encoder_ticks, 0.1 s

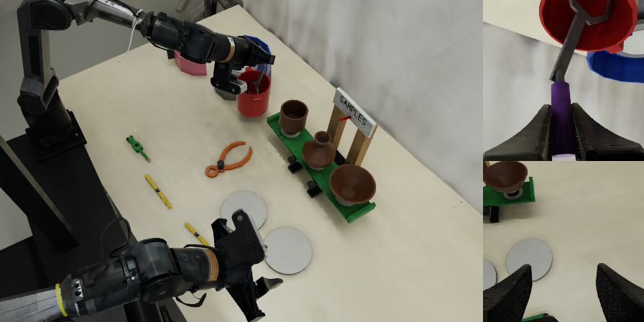R joints -5 37 -22 -4 32 7, 212 -335 216, 73 -13 -67, -18 -98 0, 56. L joints -36 112 -85 59 45 79, 480 109 215, 79 18 -59, -38 90 -23, 15. Camera 48 -518 870, 30 48 -82, 85 -52 1
1992,2467,1793,2003,2410,2126,56,1635,3321,1086,2723,2559,2947,15

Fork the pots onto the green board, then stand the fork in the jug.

1992,2467,1793,2003,2410,2126,56,1635,3322,1086,2722,2559,2948,0
